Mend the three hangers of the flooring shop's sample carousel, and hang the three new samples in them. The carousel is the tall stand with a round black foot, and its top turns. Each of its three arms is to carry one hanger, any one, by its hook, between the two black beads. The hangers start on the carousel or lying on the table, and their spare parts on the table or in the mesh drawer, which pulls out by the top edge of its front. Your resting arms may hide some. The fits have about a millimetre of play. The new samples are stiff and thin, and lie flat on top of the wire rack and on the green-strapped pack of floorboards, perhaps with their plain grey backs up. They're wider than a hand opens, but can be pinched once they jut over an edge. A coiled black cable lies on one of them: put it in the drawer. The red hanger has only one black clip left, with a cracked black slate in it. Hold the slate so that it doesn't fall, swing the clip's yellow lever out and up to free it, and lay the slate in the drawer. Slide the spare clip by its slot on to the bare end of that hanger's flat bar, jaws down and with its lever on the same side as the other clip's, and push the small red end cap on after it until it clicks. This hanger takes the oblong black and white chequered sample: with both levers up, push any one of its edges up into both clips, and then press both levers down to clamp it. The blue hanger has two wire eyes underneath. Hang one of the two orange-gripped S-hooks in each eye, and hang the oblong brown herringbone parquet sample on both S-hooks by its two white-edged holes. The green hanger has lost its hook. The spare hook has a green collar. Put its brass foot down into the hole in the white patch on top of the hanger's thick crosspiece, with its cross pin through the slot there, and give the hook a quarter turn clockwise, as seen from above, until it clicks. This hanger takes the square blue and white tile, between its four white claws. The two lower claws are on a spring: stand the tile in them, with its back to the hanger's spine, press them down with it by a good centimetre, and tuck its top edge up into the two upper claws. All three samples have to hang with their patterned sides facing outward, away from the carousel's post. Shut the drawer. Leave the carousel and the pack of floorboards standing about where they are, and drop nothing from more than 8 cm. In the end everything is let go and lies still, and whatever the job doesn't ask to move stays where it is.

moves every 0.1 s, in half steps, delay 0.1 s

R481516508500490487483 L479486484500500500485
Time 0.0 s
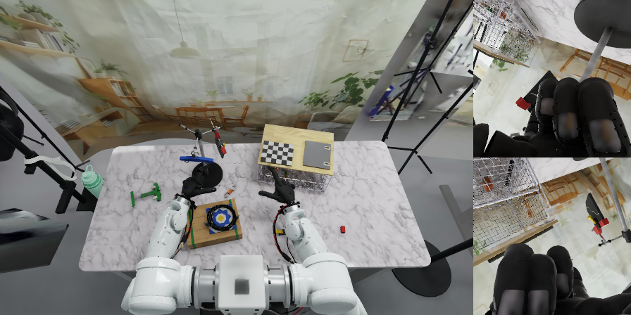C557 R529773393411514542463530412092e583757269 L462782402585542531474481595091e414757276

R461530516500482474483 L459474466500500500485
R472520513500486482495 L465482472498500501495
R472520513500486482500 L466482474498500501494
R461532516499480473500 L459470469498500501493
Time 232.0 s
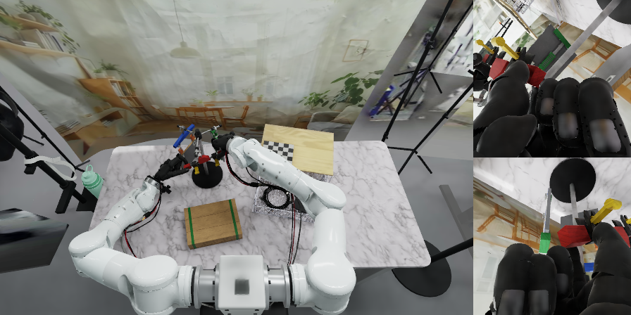C557 R476744416444582489514497401031e571715343 L439760410597519513488496599014e383716303

R516466500 L497500503
R517454502
R516454500
R511472501
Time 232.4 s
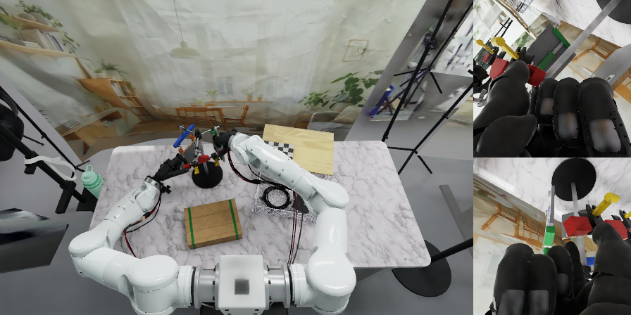C557 R479737416444582489514496401031e572713343 L439760410597519513487496599014e382716303

R506488501
hold
hold
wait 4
R526512510496508501515
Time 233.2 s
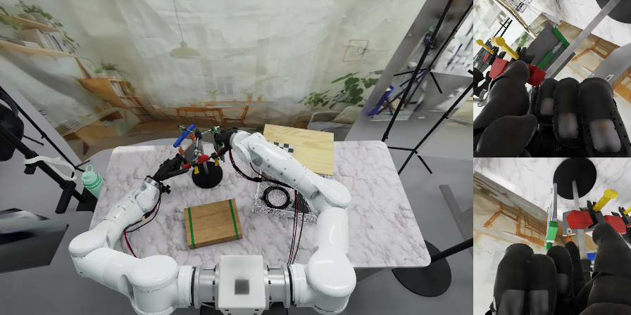C557 R480735416444582490514497401031e574712343 L438760410597519513487496599014e382716303

R552524517491514502515
R562528519491514502507
R562528519491514502506
R563528521491516505506
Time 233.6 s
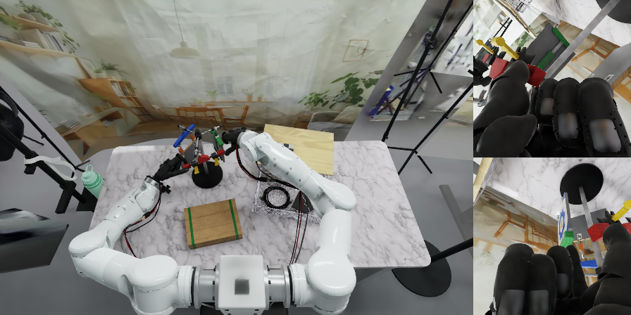C557 R491740420442581490505491401048e578713341 L438760410597519513487496599014e382716303

R554524518493512503500
R548522515493512503512
R548522515493512503511
R558526520491514502513
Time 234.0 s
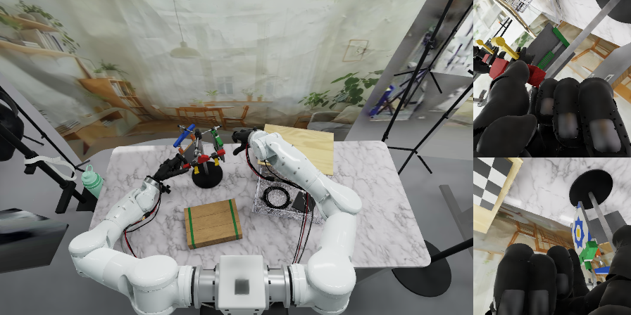C557 R501744423439579491497486401060e583715339 L438760410597519513487496599014e382716303

R563528521491514502509
R566530521490516503511
R569530521490516503508
R545520515494510502500
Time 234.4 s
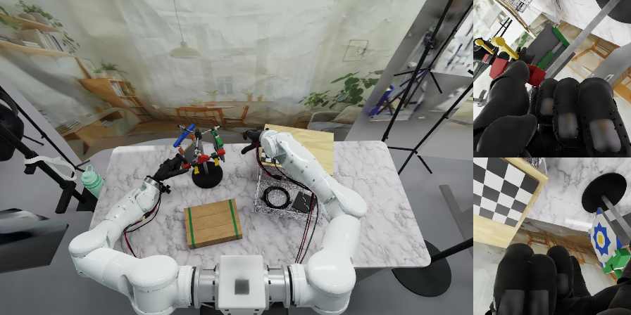C557 R514750427437577492487479403074e586716336 L438760410597519513487496599014e383716303

R536516512496510501513
R536518512494510502513
R555526517491514502508
R565530520490516503500
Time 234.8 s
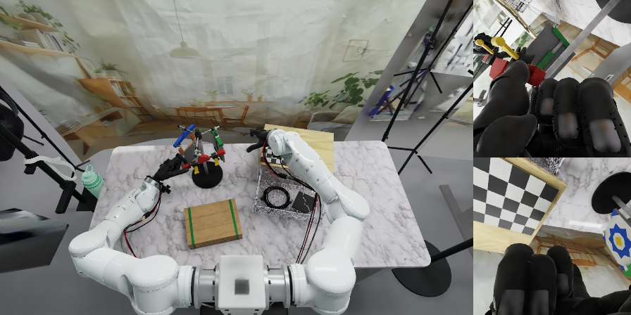C557 R522753430435576493480475405088e588717335 L438760410597519513487496599014e383716303

R561528518493514503500
R562526519493514503500
R563528521490514503500
R563528521490516503500e496508498
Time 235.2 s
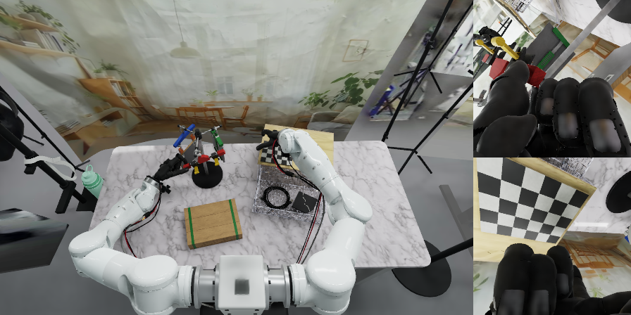C557 R534759433433574495472468409088e589717334 L438760410597519513487496599014e383716303

R541518513494512502500e496510498
R528516509494508502500
R528516509494506502500
R532514510496508501500
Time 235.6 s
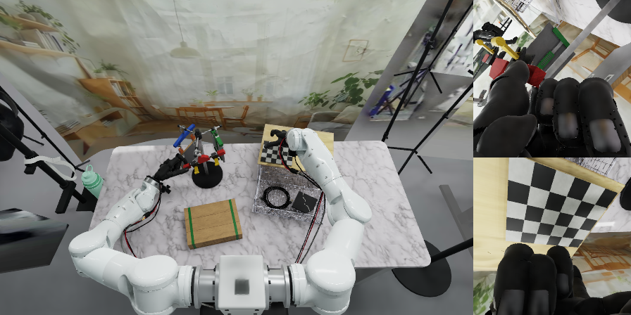C557 R543762436432573496466464413088e589718334 L438760410597519513487496599014e383716303

R523510510498506501500
R516508507498504501500
R515508506497504503500
R512506506
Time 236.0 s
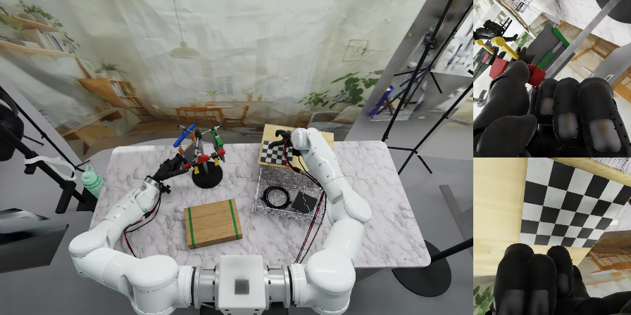C557 R547764437431572497464462415088e589718334 L438760410597519513487496599014e383716303

R511506504497504500500
R509506505
R509506505
R507504502
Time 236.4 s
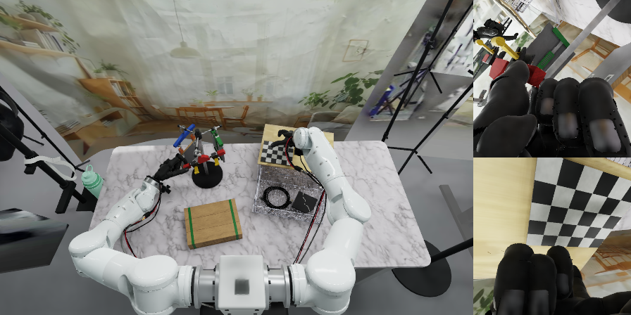C557 R550765438431572498462461416088e589718334 L438760410597519513487496599014e383716303

hold
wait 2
R500520500
R500538500500502500500
R499550496
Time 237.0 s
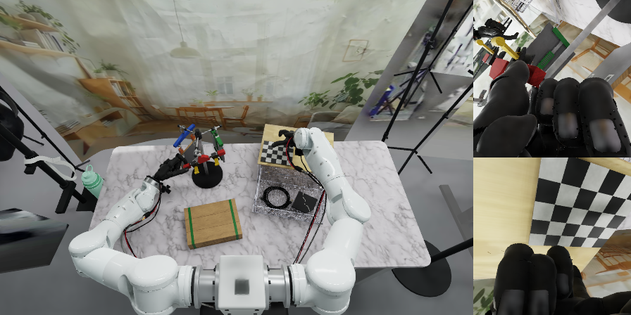C557 R550768439431572499462461416089e588719334 L438760410597519513487496599014e383716303

R497550497
R495534484
R492520468
R493508459
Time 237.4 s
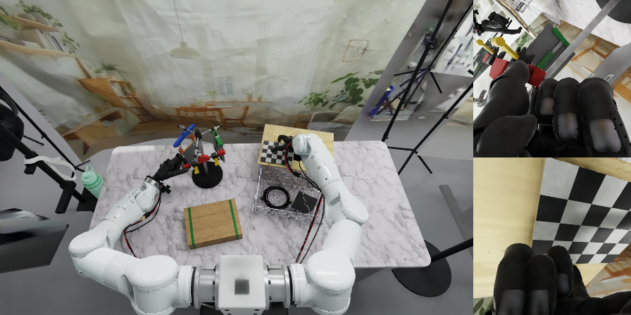C557 R549774436431572499461461416089e589722332 L438760410597519513487496599014e383716303

R492506455
R489506452
R488504453
R489504452
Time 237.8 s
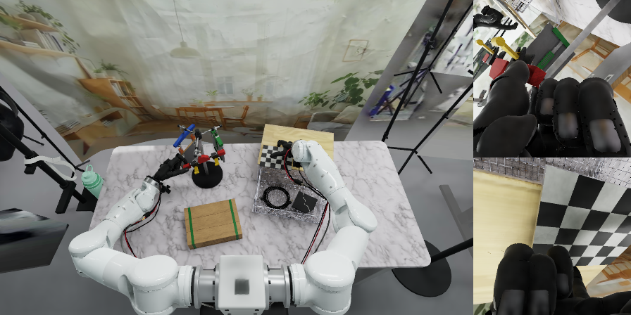C557 R548774427431572499461461416089e595724326 L438760410597519513487496599014e383716303

R489504452
R502470458498502507500
R512432464499504514500
R530442460504508520487
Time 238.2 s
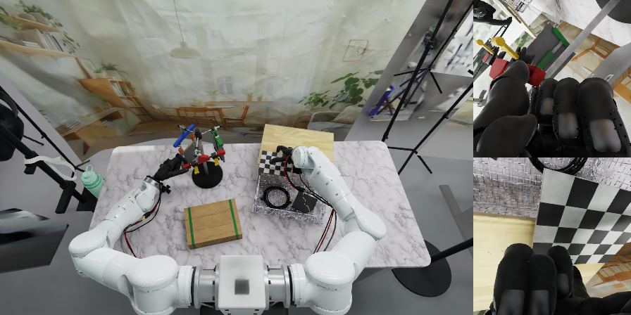C557 R548768419427569499462458417089e602725319 L438760410597519513487496599014e383716303

R533474445503510526487
R530502448501510520495
R527500447500514523500
R526496437501516530500
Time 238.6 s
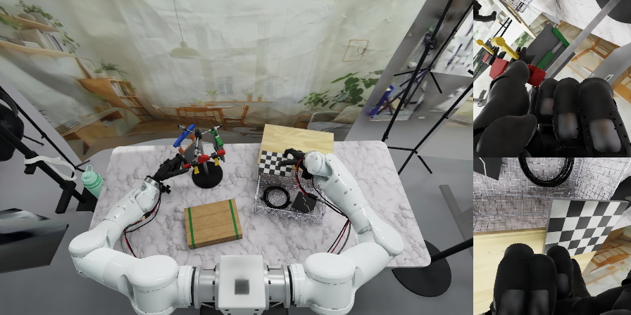C557 R552764409416554507464453419077e611724307 L438760410597519513487496599014e383716303

R526502456498512517500
R518504462497514515500e514510447
R511498460499520524500e512512436
R514504463498518520483
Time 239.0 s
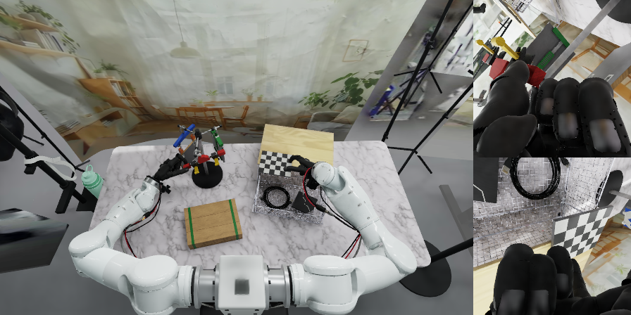C557 R556763401410539517463447424077e615725295 L438760410597519513487496599014e383716303

R510504474497512513483
R505502475497516518495
R506502467497524525500
R505508465496528527500
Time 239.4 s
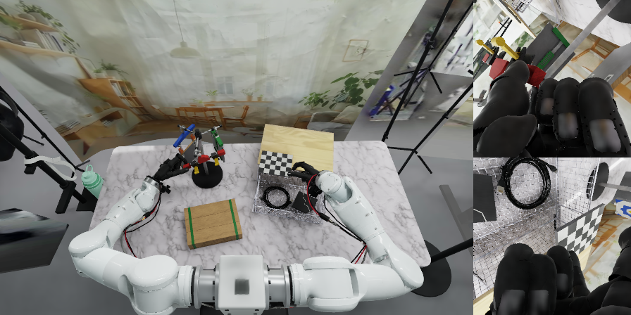C557 R558763395408526529461440430060e616727285 L438760410597519513487496599014e383716303

R500508469495528525500
R498506478495520519485
R497504487496514514485
R496504488495520517495
